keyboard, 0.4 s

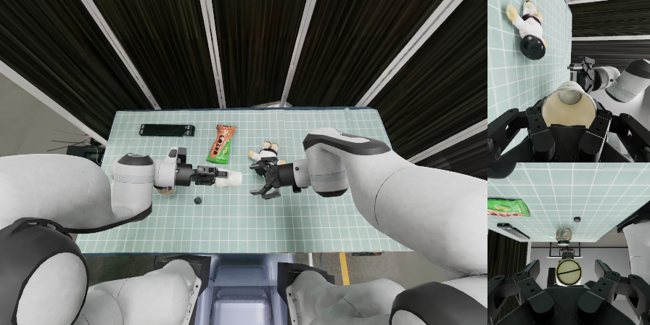R 30 686 216, -91 42 0, 0 0 -100, 85. L -70 661 213, 97 25 0, 25 -97 0, 63. Camera 876, 0 93 38, 100 0 0

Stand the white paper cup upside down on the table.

R> a1
